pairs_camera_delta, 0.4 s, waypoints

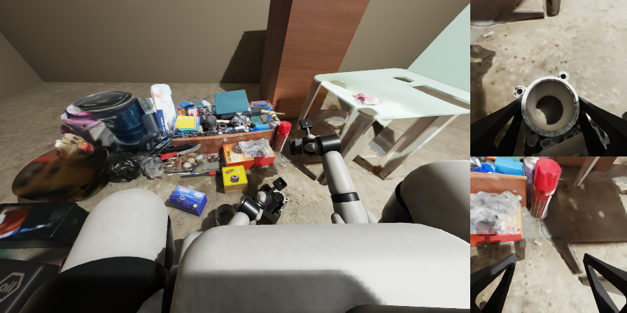R 313 -53 712, 8 -7 99, 98 -17 -9, 89. L 192 193 693, 69 18 70, 47 63 -62, 69. Base. Camera 726, 1 -69 -73

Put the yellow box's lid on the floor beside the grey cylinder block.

R: position x=+0 y=+0 z=+0 rotation rx=+0.2 ry=-0.1 rz=-0.3 grip=-1 | L: position x=+3 y=-6 z=-1 rotation rx=+0.6 ry=+0.2 rz=-0.5 grip=+21 | base forward=+0 left=+0 turn_left=+0.0
